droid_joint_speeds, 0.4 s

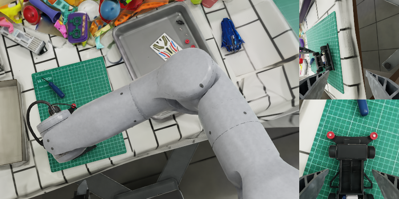R joints -21 -94 -22 -83 144 4 -67, 319 145 36, 24 6 -97, 24 -97 1, 67. L joints 165 -82 -83 -128 95 2 -5, 145 149 43, 73 -13 -67, -66 12 -74, 58. Camera 95 -18 1105, 22 -7 -97, -29 -96 0

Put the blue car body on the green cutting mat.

[0.17, 0.25, 0.07, -0.33, 0.07, 0.01, -0.08, 0.14, 0.00, 0.00, 0.00, 0.00, 0.00, 0.00, 0.00, 0.26]
